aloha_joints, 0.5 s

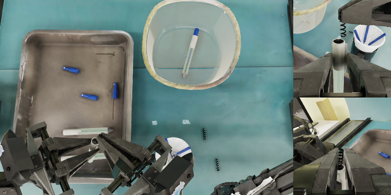R joints 30 29 5 -99 76 145, -79 76 224, 69 73 -2, 68 -65 -35, 6. L joints -45 -3 49 90 63 -139, -88 105 177, 41 -85 -33, -88 -46 11, 17. Camera -157 -4 812, 26 0 -97, 1 -100 0
[-0.781, -0.054, 0.859, 1.571, 1.093, -2.422, 0.25, 0.527, 0.507, 0.082, -1.720, 1.327, 2.526, 0.09]

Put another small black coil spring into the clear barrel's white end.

[-0.782, -0.054, 0.859, 1.571, 1.094, -2.424, 0.00, 0.526, 0.513, 0.072, -1.736, 1.336, 2.537, 0.00]
